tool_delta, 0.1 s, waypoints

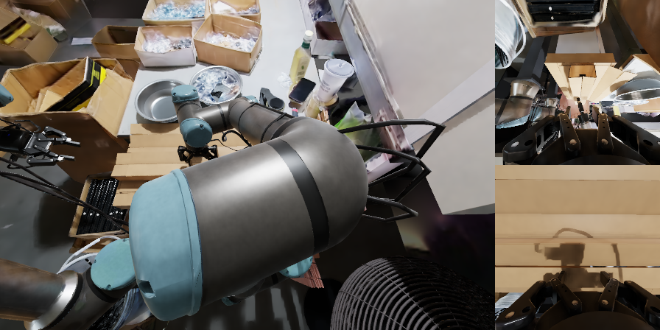R -166 712 334, 1 96 -29, 100 0 4, 79. L -577 594 329, 89 45 2, -2 0 100, 50. Camera 754, 2 90 43, 100 -3 0

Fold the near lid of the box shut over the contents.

R497500491500500500501 L500500500500500500499
